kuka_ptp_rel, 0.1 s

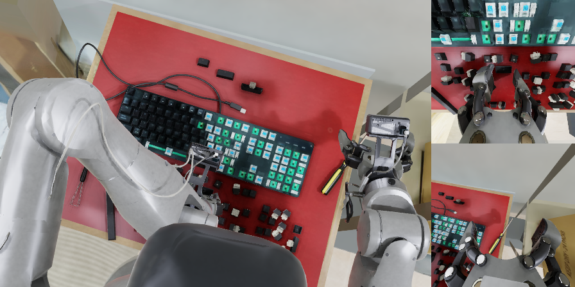R joints -88 -79 92 -126 -76 -4 64, 460 -232 153, 80 15 -58, 18 -98 -1, 121. L joints -15 -85 48 -119 -104 38 46, 270 57 21, 34 -2 -94, -3 -100 1, 38. Camera 182 7 1218, 17 5 -99, 26 -96 0

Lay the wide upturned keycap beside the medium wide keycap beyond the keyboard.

L: PTP_REL {A1 0.14, A2 -0.09, A3 0.03, A4 0.10, A5 0.08, A6 -0.08, A7 -0.02}
L: GRIP(33.4)
